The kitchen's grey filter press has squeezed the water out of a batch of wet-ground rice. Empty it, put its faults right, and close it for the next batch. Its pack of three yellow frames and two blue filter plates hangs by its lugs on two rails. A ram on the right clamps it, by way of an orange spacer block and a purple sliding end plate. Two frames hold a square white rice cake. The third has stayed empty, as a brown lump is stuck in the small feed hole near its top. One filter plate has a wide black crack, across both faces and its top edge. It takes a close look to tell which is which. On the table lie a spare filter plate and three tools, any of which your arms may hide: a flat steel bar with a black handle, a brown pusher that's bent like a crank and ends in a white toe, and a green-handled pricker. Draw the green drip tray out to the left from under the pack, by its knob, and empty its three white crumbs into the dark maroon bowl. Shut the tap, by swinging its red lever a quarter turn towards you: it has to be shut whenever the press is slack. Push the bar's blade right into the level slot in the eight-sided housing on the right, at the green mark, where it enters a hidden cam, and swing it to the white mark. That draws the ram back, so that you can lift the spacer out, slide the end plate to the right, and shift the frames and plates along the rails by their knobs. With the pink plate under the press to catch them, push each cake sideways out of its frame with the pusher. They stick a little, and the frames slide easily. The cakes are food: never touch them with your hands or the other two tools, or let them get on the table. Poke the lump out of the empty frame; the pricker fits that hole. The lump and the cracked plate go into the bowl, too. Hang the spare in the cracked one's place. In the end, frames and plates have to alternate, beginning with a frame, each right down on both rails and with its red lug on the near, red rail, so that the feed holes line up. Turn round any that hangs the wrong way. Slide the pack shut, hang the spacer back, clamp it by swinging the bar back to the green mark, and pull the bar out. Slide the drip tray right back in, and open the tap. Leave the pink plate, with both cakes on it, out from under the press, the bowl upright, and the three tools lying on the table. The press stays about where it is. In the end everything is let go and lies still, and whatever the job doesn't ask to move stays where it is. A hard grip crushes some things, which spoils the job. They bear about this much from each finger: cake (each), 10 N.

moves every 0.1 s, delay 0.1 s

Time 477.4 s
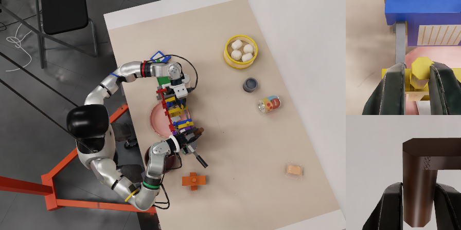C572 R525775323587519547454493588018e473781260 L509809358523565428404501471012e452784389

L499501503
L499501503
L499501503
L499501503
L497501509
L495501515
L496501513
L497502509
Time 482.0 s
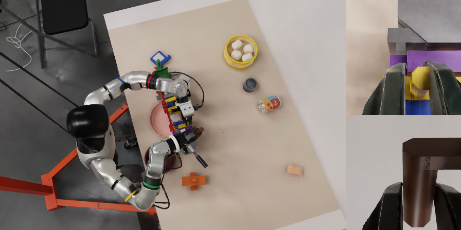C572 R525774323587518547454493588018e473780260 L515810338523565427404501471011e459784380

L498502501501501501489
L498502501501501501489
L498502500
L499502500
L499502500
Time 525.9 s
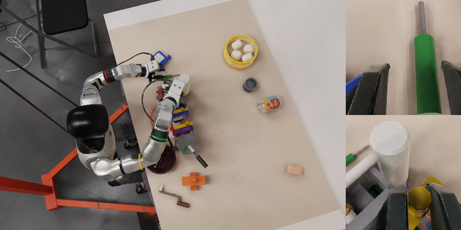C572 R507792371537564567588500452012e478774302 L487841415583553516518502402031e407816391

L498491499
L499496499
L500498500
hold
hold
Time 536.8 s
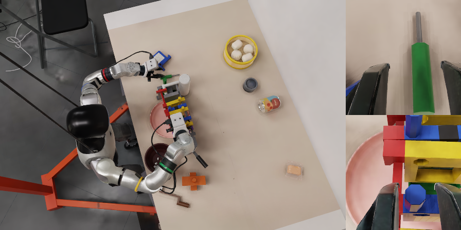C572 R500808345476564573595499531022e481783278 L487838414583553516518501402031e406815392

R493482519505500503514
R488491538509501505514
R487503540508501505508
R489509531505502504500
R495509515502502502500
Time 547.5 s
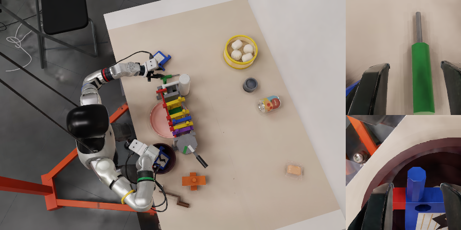C572 R471834307488599508553500585029e471775259 L487838414583553516518501402032e406815392

R502463500
R501452500
R501454500501500501506
R499463500500501502506
R499479501
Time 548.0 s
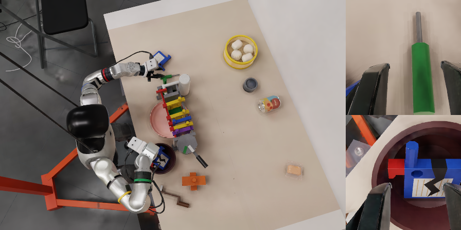C572 R472817307489599507553500585034e469769258 L487838414583553516518501402032e406815392

R499490501e497492501
R499497501e498494500
hold
hold
hold
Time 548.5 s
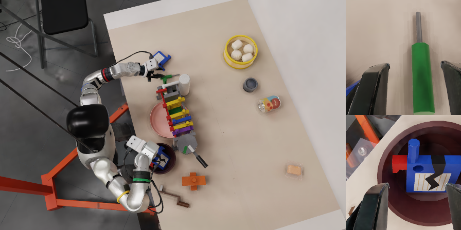C572 R472814307488599507553501585035e468767258 L487838414583553516518501402032e406815392

R502499501501501501500e500500499
R504498502503504502500e499502498
R508495502506508505500e498503496
R513491503509512507500e496504494
R519486504512515508500e495504493
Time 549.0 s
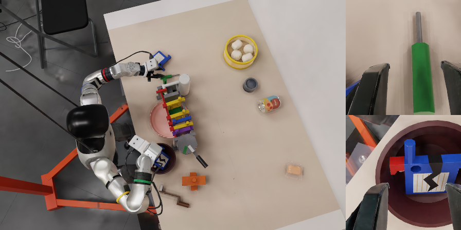C572 R474813307484598514561499580035e467768257 L487838414583553516518501402032e406815392

R523483502514518509500e494505492
R528480499516521509500e493506491
R532477495519523509500e492506490
R536474491521524507500e491505490
R539472485522525505500e489504490
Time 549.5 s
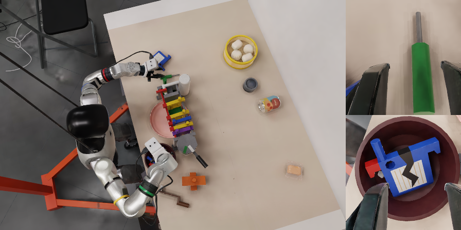C572 R487806306480588542584493554035e464770253 L487838414583553516518501402032e406815392

R539471479521525502500e489503491
R538471474520524501500e490503491
R535472470519522498500e490502492
R531473468518521496500e490502493
R526475468516519495500e490501494
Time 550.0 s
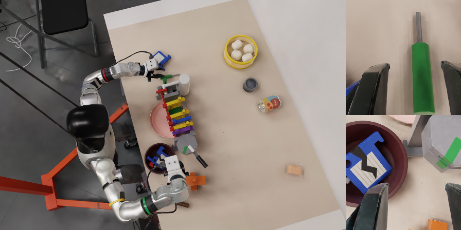C572 R503796293499572569598486516035e460772249 L487838414583553516518501402032e406815392

R521477472513516495500e492500495
R515480478510511495500e495499497
R508486485506507496500e496500498
R503492493503503498500e498500499
R500495499
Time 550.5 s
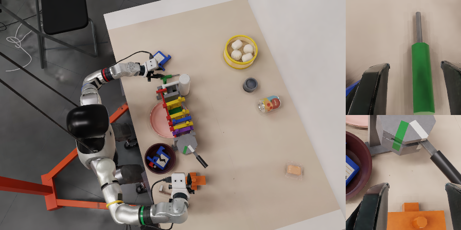C572 R509791284515563576598481497035e457772248 L487838414583553516518501402032e406815392

R500496501
R499497501
R499497501
R499497501
R499497501
R499498501
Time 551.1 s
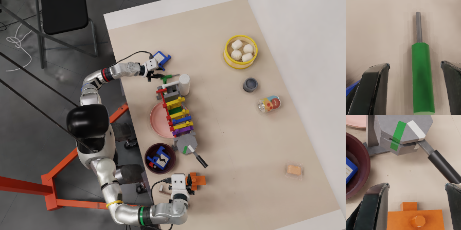C572 R509790284515563576598480497035e457772248 L487838414583553516518501402032e406815392

hold
hold
hold
hold
L485497488501509500500
L469494476501517499500
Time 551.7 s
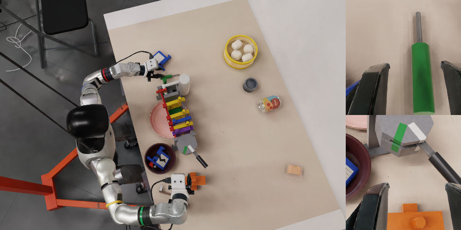C572 R509790284515562577598480497035e457772248 L485839414583554514516501401032e402813391

L457487463502527497500
L455481455501532495500
L461481447500535495500
L471480443499535494500
L488484435497534496500
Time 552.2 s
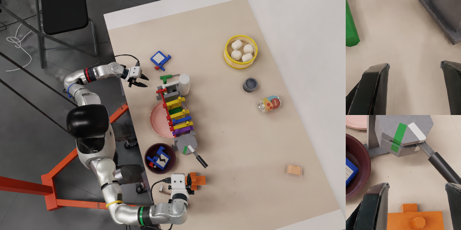C572 R509790284515562577598480497035e457772248 L466835394582552475471499404032e388807389

L499488430495533499500
L507494426496534502500
L507501425497534504500
L509513428500534504500
L510522432503534504500
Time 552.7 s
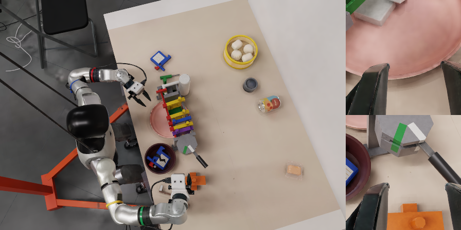C572 R509790284515562577598480497035e457772248 L471830364559549436427500432032e396806394

L508528449505527504500
L503531464505520505500
L498523482502510505500
L497513492501505503500
L497506498
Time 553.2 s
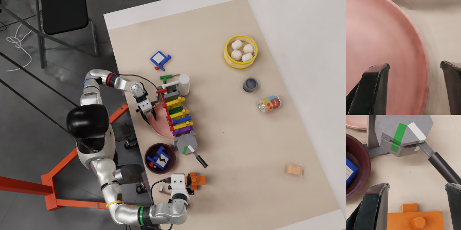C572 R509790284515562577598480497035e457772248 L474838349538554425411500455032e411810396

L499502498
hold
hold
hold
hold
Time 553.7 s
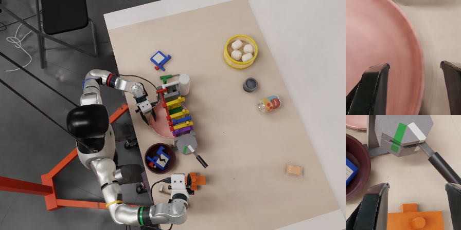C572 R509790284515562577598480497035e457772248 L473839349537554425410500456032e412811396

hold
L500505500
L500509500
L500514500
L499516500
L498518500
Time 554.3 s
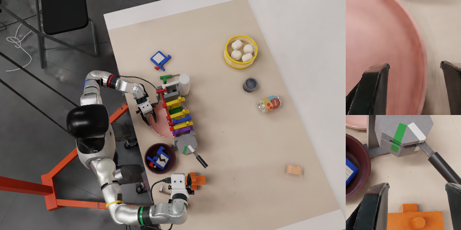C572 R509790284515562577598480497035e457772248 L474842348537554424410500456032e412812395

L498518500
L498513500
L499506500
L493502498
L487501496
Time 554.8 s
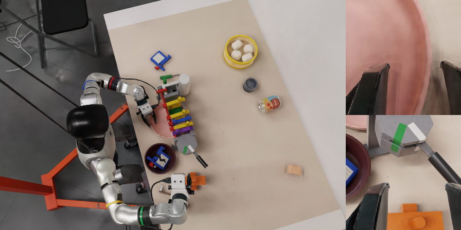C572 R509790284515562577598480497035e457772248 L473847348537554425410500456032e410814393

L481500495
L479499495
L477500494
L477500494
L477500494
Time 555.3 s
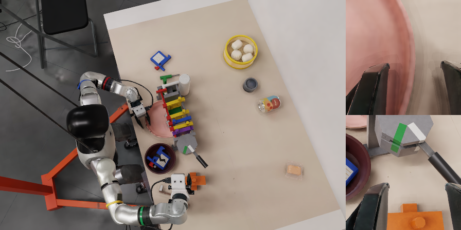C572 R509790284515562577598480497035e457772248 L464847346538553424410500456032e403811394

L477500494
L477500494
L477500494
L477500494
L476500493
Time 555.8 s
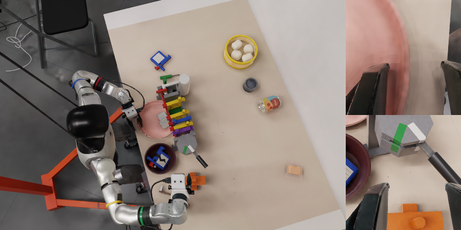C572 R509790284515562577598480497035e457772248 L455847344538553425411501455032e395807393

L476500493
L476500493e481491493
L476500493e481490493
L476501493
L475501493
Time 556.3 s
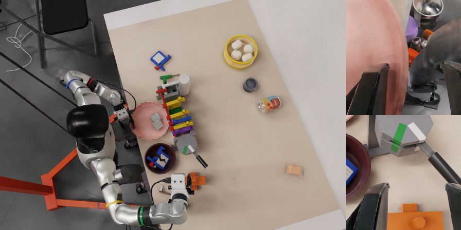C572 R509790284515562577598480497035e457772248 L445846341539553425411502455032e388803391

L475501493
L482501495
L489501497
L494501498
L495501498
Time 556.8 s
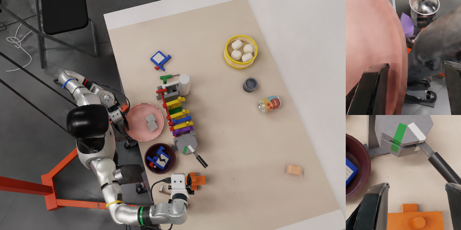C572 R509790284515562577598480497035e457772248 L440846340539554425411503455032e384800389

L495501497
L495502497
L495501498
L496501498
L497501499
hold
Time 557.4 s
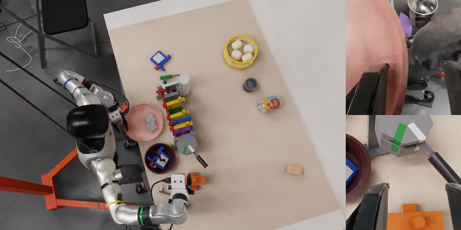C572 R509790284515562577598480497035e457772248 L439846340538554425411502455032e384800389

hold
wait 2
L503500501
L506499502
L510497503
L513493502
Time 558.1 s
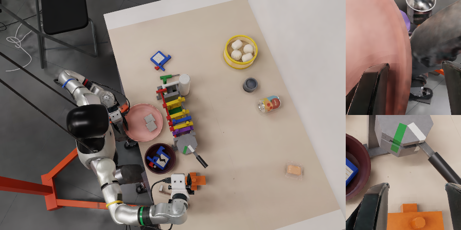C572 R509790284515562577598480497035e457772248 L440847340537555425410501456032e385798390

L510477502
L507462502
L505462518505508496509
L509470534510517493509
L512480552516522488516
